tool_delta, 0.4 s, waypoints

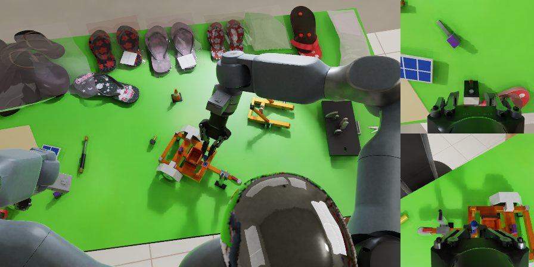R 17 1102 466, -24 87 -43, -88 -1 47, 12. L -523 1143 350, -49 87 2, -5 0 -100, 47. Camera 1206, 0 90 44, 100 0 0

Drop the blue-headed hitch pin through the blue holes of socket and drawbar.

R496499506500500500488 L500500500500500500501
